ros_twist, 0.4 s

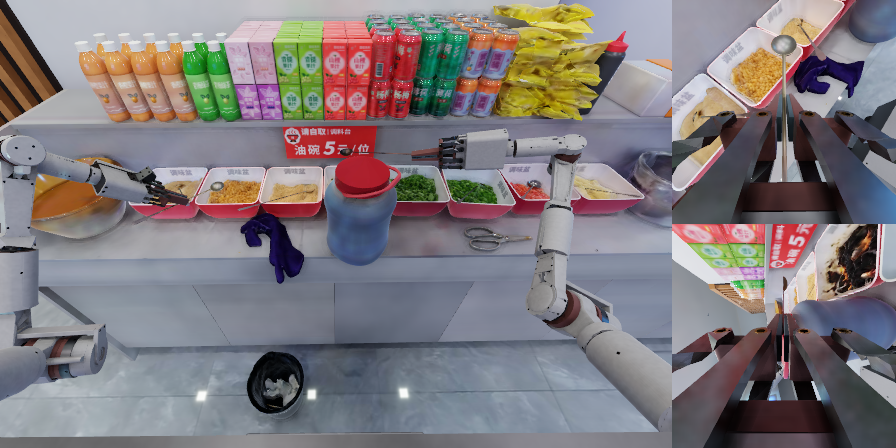R 737 -210 1095, 24 94 -23, -12 -21 -97, 2. L 698 403 990, 49 -45 -74, -77 -63 -13, 5. Base. Head 0 46. Camera 115 -1 1484, 70 -1 -71, -1 -100 0

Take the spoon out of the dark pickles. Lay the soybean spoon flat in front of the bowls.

right_twist: {linear: {x: -0.074, y: 0.092, z: 0.133}, angular: {x: 0.00, y: -0.02, z: 0.23}}
right_gripper: {position: 0.000}
left_twist: {linear: {x: -0.119, y: 0.029, z: -0.132}, angular: {x: 0.07, y: -0.19, z: -0.63}}
left_gripper: {position: 0.000}
cmd_vel: {linear: {x: 0.000, y: 0.000}, angular: {z: 0.003}}
head: {pan: 0.00, tilt: 0.00}
